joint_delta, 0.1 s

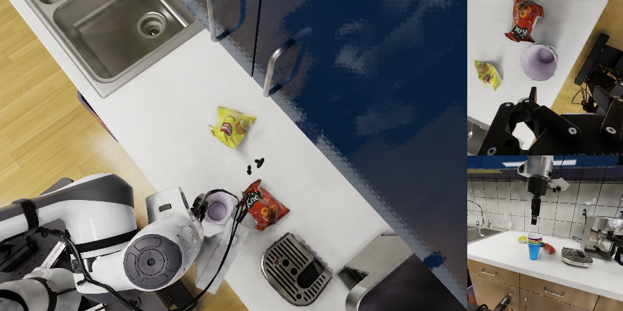R joints -17 -19 -4 -152 14 139 -143, 412 -124 249, 16 12 -98, -92 -34 -19, 87. Camera 446 -221 1029, 17 20 -96, 75 -66 0

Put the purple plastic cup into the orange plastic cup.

done
